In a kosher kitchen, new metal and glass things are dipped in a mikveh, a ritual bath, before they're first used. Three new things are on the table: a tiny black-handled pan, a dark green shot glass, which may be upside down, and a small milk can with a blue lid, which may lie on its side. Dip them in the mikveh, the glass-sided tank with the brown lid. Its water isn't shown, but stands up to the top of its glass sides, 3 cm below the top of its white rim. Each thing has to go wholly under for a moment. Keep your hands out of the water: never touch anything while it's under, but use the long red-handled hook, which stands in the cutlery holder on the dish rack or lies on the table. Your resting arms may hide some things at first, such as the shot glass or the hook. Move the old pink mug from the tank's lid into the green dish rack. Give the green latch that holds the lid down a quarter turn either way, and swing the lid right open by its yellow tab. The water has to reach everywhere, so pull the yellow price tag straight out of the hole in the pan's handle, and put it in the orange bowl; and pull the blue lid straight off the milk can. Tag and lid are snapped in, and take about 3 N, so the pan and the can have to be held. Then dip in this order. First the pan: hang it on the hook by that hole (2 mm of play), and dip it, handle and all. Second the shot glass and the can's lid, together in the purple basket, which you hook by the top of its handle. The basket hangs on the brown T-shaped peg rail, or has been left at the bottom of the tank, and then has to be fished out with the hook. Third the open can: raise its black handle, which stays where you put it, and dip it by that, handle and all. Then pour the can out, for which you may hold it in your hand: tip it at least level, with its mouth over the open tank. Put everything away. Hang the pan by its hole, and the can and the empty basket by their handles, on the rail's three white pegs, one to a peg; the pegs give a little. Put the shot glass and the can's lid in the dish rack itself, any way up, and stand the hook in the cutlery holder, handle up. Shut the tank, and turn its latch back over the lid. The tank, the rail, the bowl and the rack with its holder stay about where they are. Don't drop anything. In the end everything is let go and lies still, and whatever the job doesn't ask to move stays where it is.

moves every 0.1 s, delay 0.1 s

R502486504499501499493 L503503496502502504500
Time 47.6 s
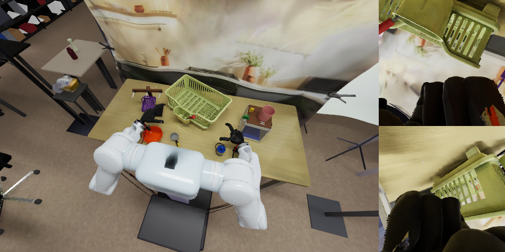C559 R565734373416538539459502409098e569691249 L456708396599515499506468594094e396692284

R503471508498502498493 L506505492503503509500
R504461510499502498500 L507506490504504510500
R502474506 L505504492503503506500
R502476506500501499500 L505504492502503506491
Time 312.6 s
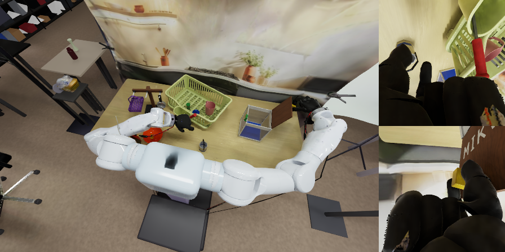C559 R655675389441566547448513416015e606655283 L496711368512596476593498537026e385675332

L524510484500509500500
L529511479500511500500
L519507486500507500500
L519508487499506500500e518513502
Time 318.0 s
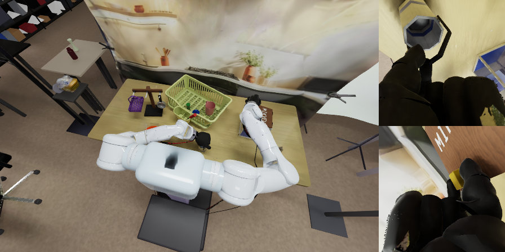C559 R608698405527594519469527409013e599668287 L526734349502596474600498502003e411689337

R499510499498501497492
R499510499498500497492
R499509499498500497492
R500507499498501498522
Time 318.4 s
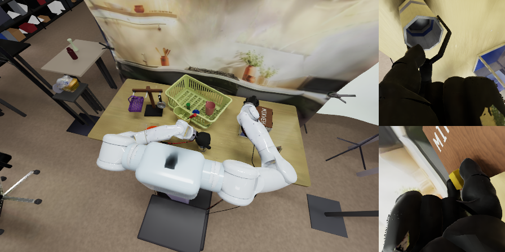C559 R608701405532593518470527409012e599669288 L526734349502596474600498502003e411689337

R500504499499501500522
R501502499499500500513
hold
hold
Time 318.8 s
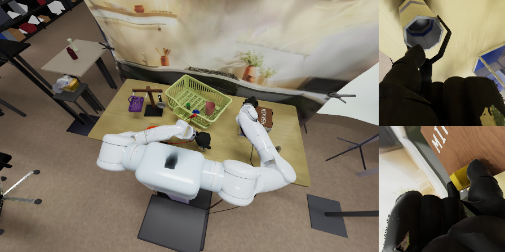C559 R608702405532593516469526409027e598669288 L526734349502596474600498502003e411689337

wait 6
R496488498 L500496500
R492476495 L500491500
R490475495500494500500 L500489501
R491482494500490499500 L500489502
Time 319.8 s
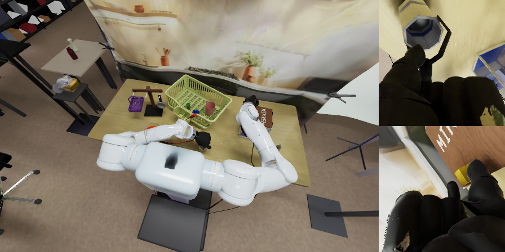C559 R606697403532594515471525408027e600667287 L526732349502596473600498502003e411689337

R494490491498487498500 L500493502
R493495491497484499500 L500497501
R496496490497483498500
R496497489497483498500
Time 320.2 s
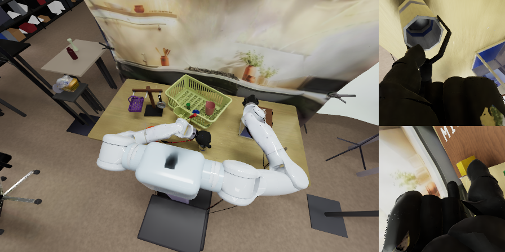C559 R603693400530594519492523403027e604661281 L526730349502596473600498502003e411689337

R496498489497483498500
R495498490497483498500
R495498490497483499500
R495499490497483499500
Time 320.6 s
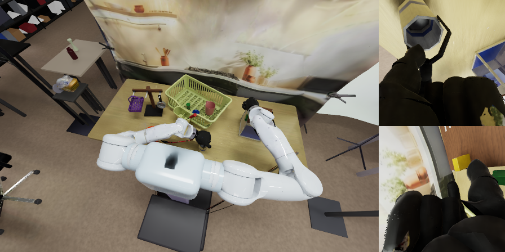C559 R600692396526594522518518403027e608653273 L526730349502596473600498502003e411689337

R498499490496484498500
R498500490496484498500
R497499491497484498500
R497500491497484498500
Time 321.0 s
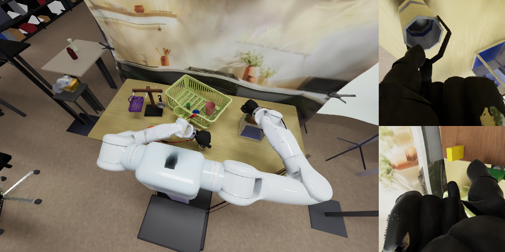C559 R598692392522595524542513410027e609647270 L526730349502596474600498502002e411689337

R496501491497483498500
R497501491497484498500
R497501491497484498500
R496501491497483498500
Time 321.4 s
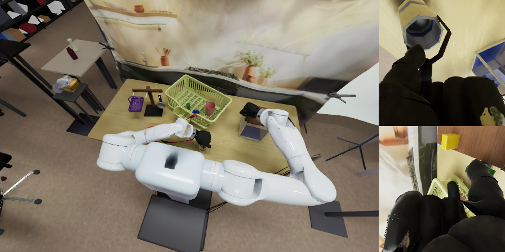C559 R595693388518595525564508424027e610645269 L526730349502596474600498502002e411689337

R499501496498491499500
R498500497498493500500
R495501495498489499500
R497501496499490499500
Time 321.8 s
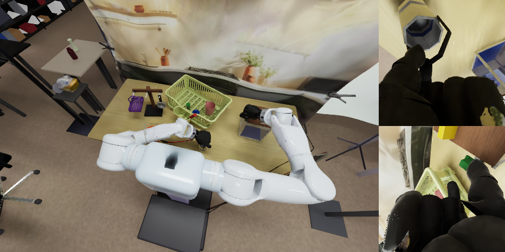C559 R594693385515596524577504436027e610645270 L526730349502596474600498502002e411689337

R497501496498490499500
R496501495498489499500
R496500496498490500500
R498501498499494500500
